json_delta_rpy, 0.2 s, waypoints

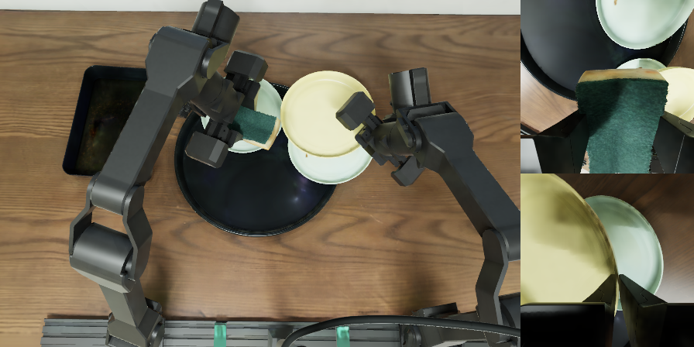R 359 -152 130, 35 25 -91, -57 -71 -41, 2. L 346 72 223, 4 -36 -93, 89 -40 20, 39. Camera 22 42 900, 33 0 -94, 1 -100 0

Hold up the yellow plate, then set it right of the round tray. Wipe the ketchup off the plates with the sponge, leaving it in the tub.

{"right": {"position": {"x": 21.7, "y": -76.7, "z": -22.0}, "rotation": {"roll": 1.3, "pitch": 2.6, "yaw": -7.4}, "grip": 0.00}, "left": {"position": {"x": 0.1, "y": 0.0, "z": 0.2}, "grip": 0.00}}
